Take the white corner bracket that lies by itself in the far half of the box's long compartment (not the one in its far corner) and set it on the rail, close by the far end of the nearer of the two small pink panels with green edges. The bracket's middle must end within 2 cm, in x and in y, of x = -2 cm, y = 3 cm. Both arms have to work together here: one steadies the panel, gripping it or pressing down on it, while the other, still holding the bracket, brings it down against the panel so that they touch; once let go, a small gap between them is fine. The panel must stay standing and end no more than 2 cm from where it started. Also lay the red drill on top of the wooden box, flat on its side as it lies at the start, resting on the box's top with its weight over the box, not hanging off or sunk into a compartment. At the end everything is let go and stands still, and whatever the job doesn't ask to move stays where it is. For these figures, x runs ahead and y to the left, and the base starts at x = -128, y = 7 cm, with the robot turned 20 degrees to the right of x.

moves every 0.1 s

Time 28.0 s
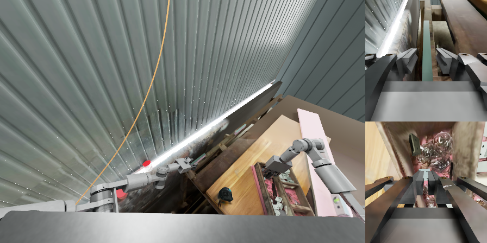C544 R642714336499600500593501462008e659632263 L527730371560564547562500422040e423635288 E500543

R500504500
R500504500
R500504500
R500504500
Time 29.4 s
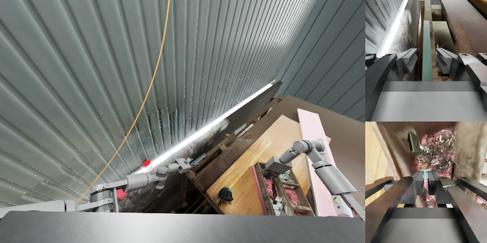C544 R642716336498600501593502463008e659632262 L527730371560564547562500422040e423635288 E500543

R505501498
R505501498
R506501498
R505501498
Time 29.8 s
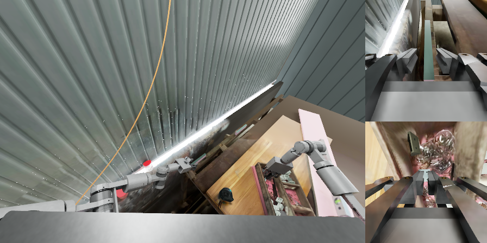C544 R643716335497600501593503463008e660631261 L527730371560564547562500422040e423635288 E500543

R505501498
R506501499
R506501499
R505501498
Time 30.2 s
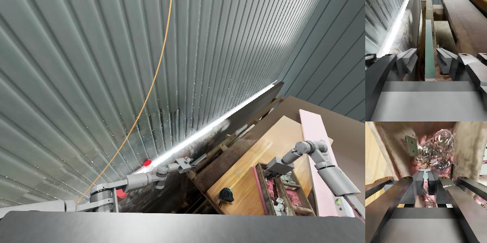C544 R644716335497600500593503463008e660631261 L527730371560564547562500422040e423635288 E500543

R506501498
R506501499
R505501500
R504501500 B501500495
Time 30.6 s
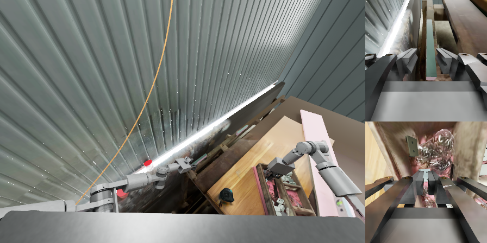C544 R645716334497600500593503463008e661631260 L527730371560564547562500422040e423635288 E500543

R503501500 B501500494
R503501500 B501500494
R504501500 B501500493
R504501501 B501500493
R503501501 B501500493
R503501500 B501500493
R503501500 B501500493
R503501501 B501500493
R504501501 B501500493
R504501500 B501500493
R503501500 B501500493
R503501501 B501500493
R504500500 B501500493
R503499500 B501500493
R503500500 B501500493
R503500500 B501500493
R503500500
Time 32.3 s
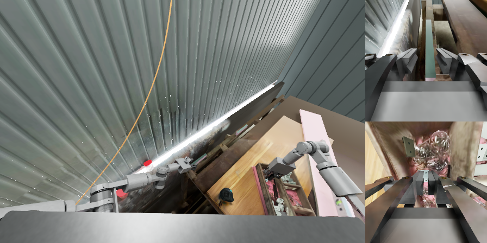C544 R646716334498600500593502463008e661630260 L527730371560564547562500421040e423635288 E500543

R502501500
hold
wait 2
R503500499
R505500498
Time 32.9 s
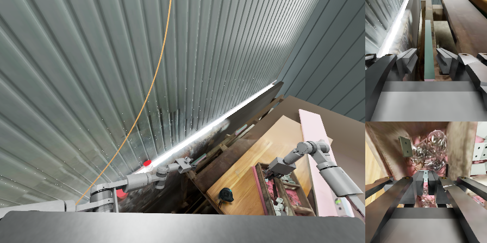C544 R647716334498600500593502463008e661630260 L527730371560564547562500422040e423635288 E500543

R505500498
R505500498
R503500499
R503500499
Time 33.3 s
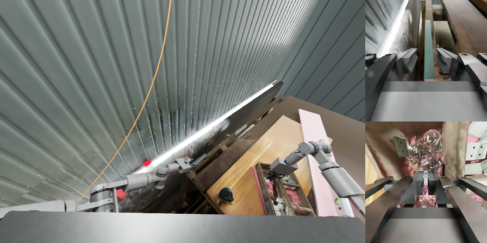C544 R649716333499600500593501462008e662630259 L527730371560564547562500422040e423635288 E500543

R504500499
R503500499
hold
R501499499
R500497500
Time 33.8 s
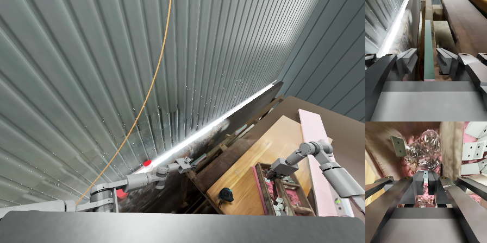C544 R650716333499600500593501463008e663629259 L527730371560564547562500422040e423635288 E500543

R499496500
R498495500500499499523
R498494501500499500523
R498495501500500500528
